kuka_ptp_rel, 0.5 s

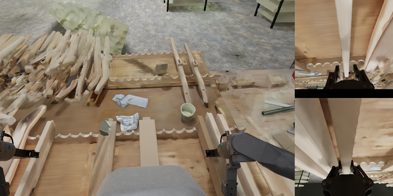R joints 109 75 -107 -127 -33 -31 65, 407 -258 95, 49 0 -87, 0 100 0, 21. L joints -36 105 31 -110 54 -60 -26, 405 448 133, 48 0 -88, -1 100 0, 41. Camera -45 20 790, 76 -3 -65, -4 -100 0

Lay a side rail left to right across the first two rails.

R: PTP_REL {A1 3.73, A2 -1.33, A3 2.38, A4 1.02, A5 7.01, A6 -2.64, A7 4.31}
R: GRIP(0.0)
L: GRIP(40.0)
